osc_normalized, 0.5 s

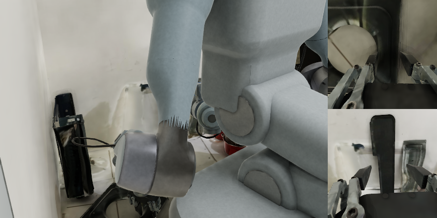R 435 -194 234, 90 -39 -20, -40 -92 0, 77. L 183 169 16, 12 -24 -96, -89 -45 0, 45. Camera -484 672 762, 69 -59 -42, -65 -76 0

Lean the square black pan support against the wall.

[0.000, 0.000, 0.000, 0.000, 0.000, 0.000, -0.53, 0.004, -0.007, 0.325, -0.003, -0.003, 0.000, 1.00]
